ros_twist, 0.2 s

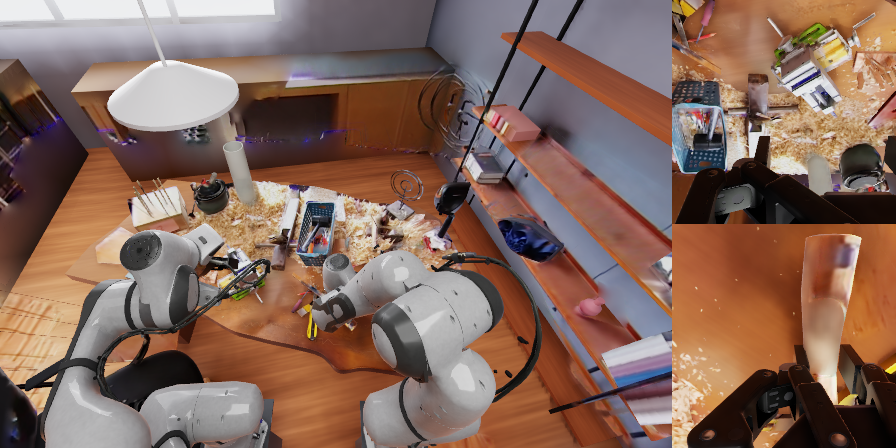R 357 -63 67, 0 -3 -100, -74 67 -2, 33. L 343 290 397, 47 0 -88, -1 100 0, 89. Camera -96 -28 1114, 64 -2 -76, 1 -100 3

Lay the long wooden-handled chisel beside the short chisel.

right_twist: {linear: {x: -0.048, y: -0.166, z: -0.015}, angular: {x: 0.08, y: -0.17, z: -1.61}}
right_gripper: {position: 0.000}
left_twist: {linear: {x: 0.000, y: 0.000, z: 0.000}, angular: {x: 0.00, y: 0.00, z: 0.00}}
left_gripper: {position: 0.089}
